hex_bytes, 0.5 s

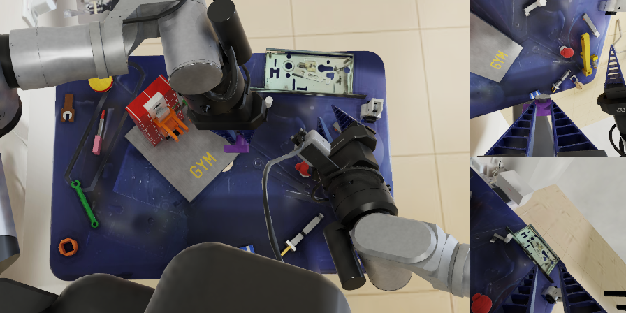R 160 976 254, -22 49 84, 65 -57 50, 31. L 11 945 208, 26 95 -19, 96 -27 -5, 22. Camera 1166, 0 98 18, 100 0 0

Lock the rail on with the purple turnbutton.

9C165E6B78689B83C9B517C47085E55FE85B418FFF
